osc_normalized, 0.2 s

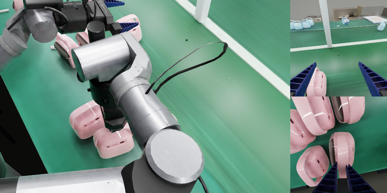R 295 -54 136, -1 -1 -100, -31 -95 1, 20. L 540 214 232, 96 -15 -23, -17 -99 -3, 103. Camera 162 -388 819, 33 44 -83, 80 -59 0

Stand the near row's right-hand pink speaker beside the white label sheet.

[-0.024, -0.009, 0.122, 0.000, 0.000, 0.000, 1.00, 0.000, 0.000, 0.000, 0.000, 0.000, 0.000, -1.00]
